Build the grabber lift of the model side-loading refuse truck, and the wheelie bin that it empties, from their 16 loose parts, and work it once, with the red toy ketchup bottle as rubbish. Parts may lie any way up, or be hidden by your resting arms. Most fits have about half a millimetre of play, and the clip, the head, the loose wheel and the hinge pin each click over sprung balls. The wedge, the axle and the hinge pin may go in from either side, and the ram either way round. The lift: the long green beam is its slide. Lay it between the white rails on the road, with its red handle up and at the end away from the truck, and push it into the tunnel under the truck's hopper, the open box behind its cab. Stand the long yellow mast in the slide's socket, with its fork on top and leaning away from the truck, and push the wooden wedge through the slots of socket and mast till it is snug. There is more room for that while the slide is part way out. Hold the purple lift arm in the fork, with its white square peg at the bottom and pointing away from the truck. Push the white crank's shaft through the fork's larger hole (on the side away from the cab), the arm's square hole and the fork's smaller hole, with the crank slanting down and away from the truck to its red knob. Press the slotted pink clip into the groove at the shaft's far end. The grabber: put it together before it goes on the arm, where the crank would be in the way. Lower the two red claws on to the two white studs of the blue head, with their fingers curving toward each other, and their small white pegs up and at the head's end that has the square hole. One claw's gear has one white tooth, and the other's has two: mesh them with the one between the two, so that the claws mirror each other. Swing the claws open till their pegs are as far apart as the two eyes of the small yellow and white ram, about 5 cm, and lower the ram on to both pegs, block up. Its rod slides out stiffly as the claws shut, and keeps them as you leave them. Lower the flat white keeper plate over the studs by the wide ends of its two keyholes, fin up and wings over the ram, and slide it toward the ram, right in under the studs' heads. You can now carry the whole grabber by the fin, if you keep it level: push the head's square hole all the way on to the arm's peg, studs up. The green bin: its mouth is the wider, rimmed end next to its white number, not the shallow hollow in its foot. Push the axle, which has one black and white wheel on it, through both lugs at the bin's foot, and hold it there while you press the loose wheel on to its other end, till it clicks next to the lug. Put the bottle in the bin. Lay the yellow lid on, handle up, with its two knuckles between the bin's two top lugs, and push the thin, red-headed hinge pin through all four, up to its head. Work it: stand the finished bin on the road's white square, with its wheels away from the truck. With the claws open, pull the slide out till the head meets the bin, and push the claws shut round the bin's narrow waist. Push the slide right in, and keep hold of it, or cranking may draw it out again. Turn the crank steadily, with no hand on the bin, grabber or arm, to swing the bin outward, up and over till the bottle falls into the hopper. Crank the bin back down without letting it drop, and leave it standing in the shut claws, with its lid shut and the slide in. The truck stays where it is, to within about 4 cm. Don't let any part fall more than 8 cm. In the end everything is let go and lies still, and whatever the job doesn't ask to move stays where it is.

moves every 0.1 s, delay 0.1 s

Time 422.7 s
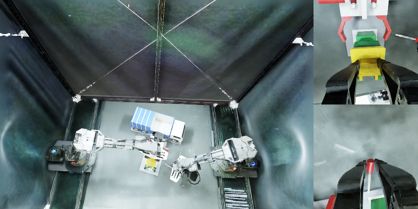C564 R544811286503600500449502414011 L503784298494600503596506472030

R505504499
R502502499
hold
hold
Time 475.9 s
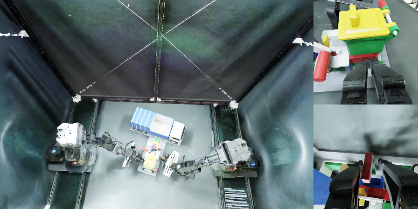C564 R523812305462584539454520413024 L492802298588540474470503405000

R497498497 L500500500
R497498497 L496500501
R497498497 L493500501
R497498497 L494500501
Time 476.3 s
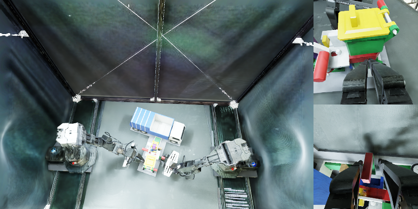C564 R523812305462584539454520413024 L491803298588540474470503405000

R497498497 L494499502
R497498497 L493500502
R497498497 L491499503
R497498497 L491499503
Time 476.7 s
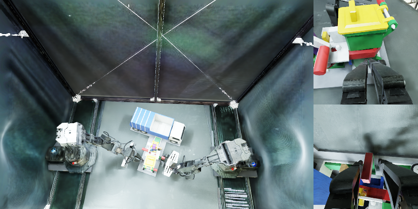C564 R523812305462584539454520413024 L489803299588540473470502405000

R497498497 L494499501
R497498497 L496500501
R497498497
R497498497
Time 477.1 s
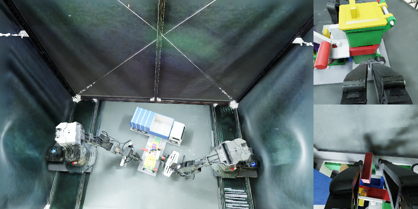C564 R523812305462584539454520413024 L487802300588539473470503405000

R497498497
R497498497
R497498497
R497498497
R497498497
R497498497
R497498497
R497498497
R497498497
R497498497
R497498497
R498499498499499501494 L496498501500500500532
R499499499499500501494 L492496503500500500532
R499499501500499501494 L487493505500500500522
R500500501 L483492506
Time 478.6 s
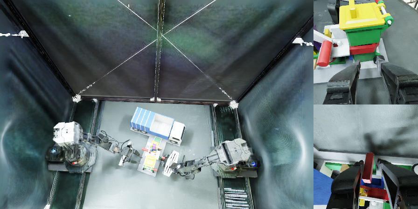C564 R523812305462584540454520414021 L484800301588539473469504405031

R501500504 L491484506494493500500
R502500507 L501475505489486500500
R504500513 L506476503486484501500
R505499518 L506481500485484503500
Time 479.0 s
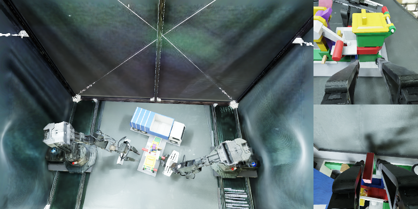C564 R523812305460584538456519412019 L483793303592536483485492402031

R506499523 L506485501483484503500
R507499528 L506485502483484503500
R510499531501504499500 L507484501482485502500
R513500532501505498500 L508483501482486502500
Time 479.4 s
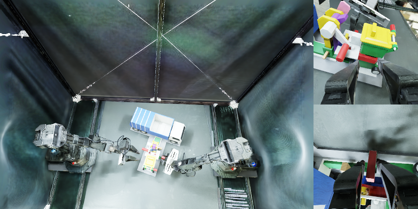C564 R523811307458584535459517410018 L484789303593537492503473404031

R514500534501506498500 L510483501482487501500
R514500535501506498500 L510483501481487501500
R514501533501506498500 L510483501481487501500
R514502533502506498500 L509483501481487501500
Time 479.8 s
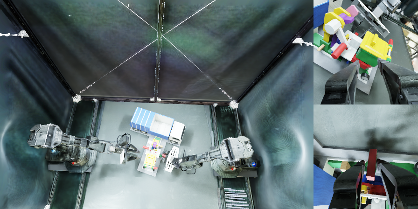C564 R523811311458584535460517410018 L485784304592539500520452414031

R515502531502506498500 L509484500481488501500
R514502531501506498500 L509484500480488501500
R514502529501507498500 L508485500480489500500
R513502526501507498500 L508484500480489500500
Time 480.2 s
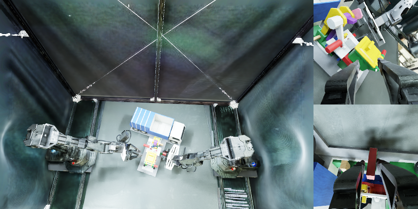C564 R524811314457583535460517410018 L487780305591541505534434433031

R513502522502506497500 L509484500480489500500
R512502522502506497500 L509483500480490500500
R513503522501506497500 L508484500480490500500
R513503522501507498500 L508484500480490500500
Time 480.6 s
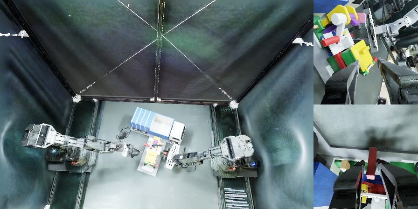C564 R524811315458584535459517410018 L488775305590544508542420457031

R511503519501506498500 L509485500480490500500
R508502512501504498500 L509485500480490500500
R505502506 L509485501479491500500
R503502502 L509485501479491500500
